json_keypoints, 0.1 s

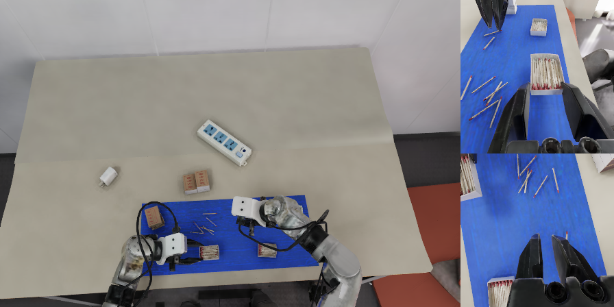R 327 -23 56, 7 54 -84, 99 -13 0, 12. L 242 90 55, 5 -88 -48, -100 -6 1, 32. Camera 60 19 1020, 44 -1 -90, 0 -100 1
{"right": {"points": [319.0, -88.0, 156.5, 311.4, -21.4, 55.7, 342.9, -25.3, 55.7]}, "left": {"points": [235.5, 195.9, 111.6, 216.1, 88.8, 54.7, 267.5, 92.1, 54.3]}}

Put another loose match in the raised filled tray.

{"right": {"points": [330.2, -101.7, 149.7, 325.8, -34.5, 48.9, 358.3, -40.1, 49.2]}, "left": {"points": [235.4, 195.9, 111.5, 216.8, 88.9, 54.6, 266.7, 92.1, 54.2]}}
